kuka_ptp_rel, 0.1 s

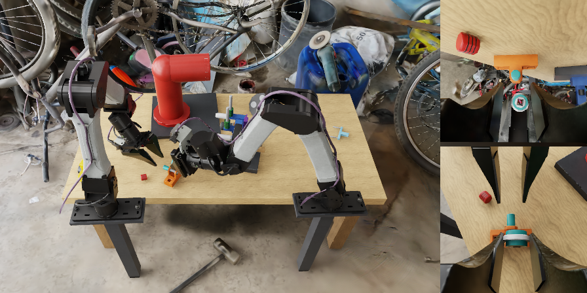R joints 77 117 49 44 19 6, 161 135 487, 51 77 -38, 84 -54 3, 33. L joints -5 106 48 -47 27 -60, 196 206 462, -25 -44 -86, 85 -52 1, 36. Camera -578 26 1402, 66 -3 -75, -4 -100 0

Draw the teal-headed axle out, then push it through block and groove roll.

R: PTP_REL {A1 0.08, A2 -0.02, A3 -0.09, A4 0.24, A5 0.16, A6 -0.15}
R: GRIP(0.0)
L: PTP_REL {A1 0.00, A2 -0.08, A3 -0.14, A4 0.52, A5 0.12, A6 -0.08}
L: GRIP(36.4)
